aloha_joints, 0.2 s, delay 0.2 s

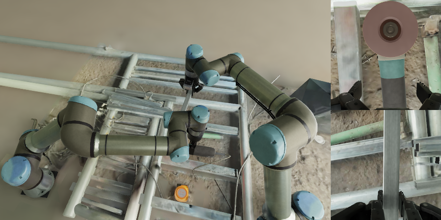R joints 124 -58 64 -100 -94 49, 541 -124 222, 8 -2 -100, 24 97 0, 26. L joints 9 -38 46 -99 -91 18, 265 -160 104, 0 0 -100, 99 -14 0, 88. Camera -221 -70 1110, 57 7 -82, 12 -99 0
[0.163, -0.657, 0.806, -1.722, -1.583, 0.317, 1.00, 2.167, -1.006, 1.120, -1.744, -1.642, 0.848, 0.30]

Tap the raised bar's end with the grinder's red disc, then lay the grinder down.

[0.173, -0.636, 0.815, -1.752, -1.584, 0.291, 0.92, 2.167, -1.006, 1.120, -1.744, -1.642, 0.848, 0.00]
